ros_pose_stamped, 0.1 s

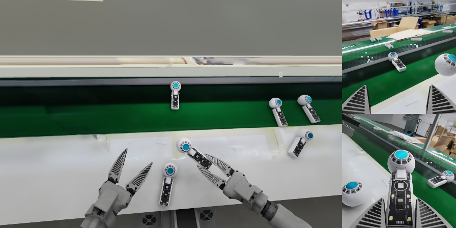R 359 -73 115, 67 63 -39, 74 -63 25, 50. L 379 197 177, 83 -44 -34, -49 -87 -7, 99. Camera 288 116 758, 42 -9 -90, -6 -100 7
right_pose: {position: {x: 0.3594, y: -0.0725, z: 0.1155}, orientation: {x: -0.726, y: -0.409, z: -0.537, w: 0.133}}
right_gripper: {position: 0.0500}
left_pose: {position: {x: 0.3790, y: 0.1970, z: 0.1766}, orientation: {x: 0.787, y: -0.227, z: 0.562, w: 0.118}}
left_gripper: {position: 0.0985}

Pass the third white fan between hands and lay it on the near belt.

right_pose: {position: {x: 0.3808, y: -0.0640, z: 0.1247}, orientation: {x: -0.676, y: -0.470, z: -0.549, w: 0.145}}
right_gripper: {position: 0.0103}
left_pose: {position: {x: 0.3867, y: 0.1848, z: 0.1828}, orientation: {x: 0.763, y: -0.310, z: 0.555, w: 0.115}}
left_gripper: {position: 0.0997}
